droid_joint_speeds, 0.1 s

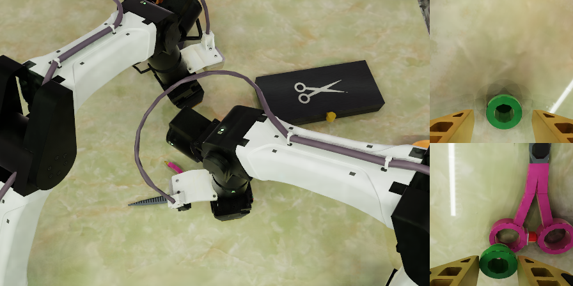R joints 53 106 72 -57 0 -46, 198 -46 44, -2 -2 -100, 99 15 -2, 30. L joints -31 136 114 -56 8 30, 433 34 36, 12 -22 -97, -87 -50 1, 45. Camera 2 3 707, 42 -4 -91, -2 -100 4

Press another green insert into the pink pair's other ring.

[-0.01, 0.01, 0.01, 0.00, -0.04, 0.02, 1.00, 0.00, -0.02, -0.03, 0.03, 0.00, 0.00, 0.51]
